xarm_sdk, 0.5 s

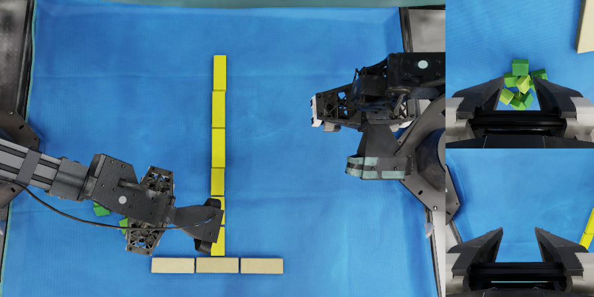R 41 -220 164, 0 -1 -100, 0 100 -1, 47. L -103 137 48, 5 19 -98, -97 23 -1, 43. Camera -158 8 801, 23 -2 -97, 0 -100 2
right.set_servo_cartesian([41.2, -220.0, 164.4, -179.3, 0.2, 179.8])
right.set_gripper_position(592)
left.set_servo_cartesian([-103.5, 137.5, 48.0, -179.7, 11.1, -103.0])
left.set_gripper_position(545)

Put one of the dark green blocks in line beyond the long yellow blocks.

right.set_servo_cartesian([41.1, -219.9, 164.6, -179.3, 0.2, 179.8])
right.set_gripper_position(603)
left.set_servo_cartesian([-102.8, 142.7, 22.2, -179.6, 12.2, -102.9])
left.set_gripper_position(549)
